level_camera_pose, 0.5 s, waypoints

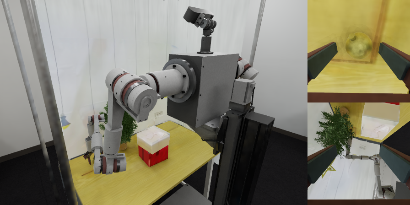R 85 406 1139, -67 56 -49, 68 21 -70, 78. L -382 745 906, -2 100 7, 74 -3 68, 77. Camera 771, 0 34 94, 100 0 0
R521602535433556451568521430078 L404686476498600507574497568077

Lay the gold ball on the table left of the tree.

R521602534433556451569521430078 L405675476498600507573497568078
